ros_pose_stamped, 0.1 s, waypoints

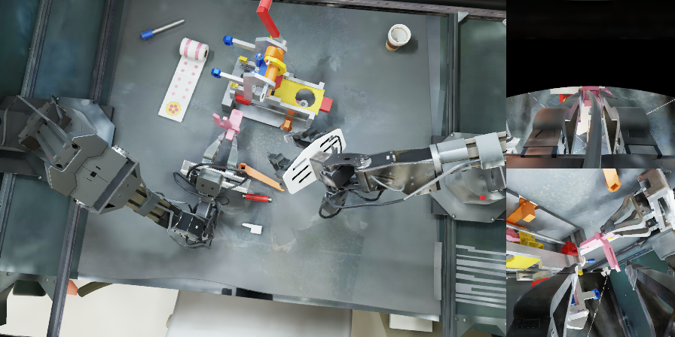R -4 -15 155, 31 58 -75, -70 67 24, 49. L 30 92 62, 98 -21 1, 21 98 0, 15. Camera -196 22 919, 19 1 -98, 9 -100 1
right_pose: {position: {x: -0.0037, y: -0.0151, z: 0.1547}, orientation: {x: -0.331, y: 0.876, z: 0.234, w: 0.263}}
right_gripper: {position: 0.0487}
left_pose: {position: {x: 0.0297, y: 0.0915, z: 0.0622}, orientation: {x: 0.074, y: 0.701, z: -0.074, w: 0.706}}
left_gripper: {position: 0.0155}

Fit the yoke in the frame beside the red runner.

right_pose: {position: {x: -0.0037, y: -0.0151, z: 0.1547}, orientation: {x: -0.337, y: 0.873, z: 0.235, w: 0.264}}
right_gripper: {position: 0.0494}
left_pose: {position: {x: 0.0366, y: 0.0886, z: 0.0603}, orientation: {x: 0.074, y: 0.702, z: -0.073, w: 0.704}}
left_gripper: {position: 0.0000}
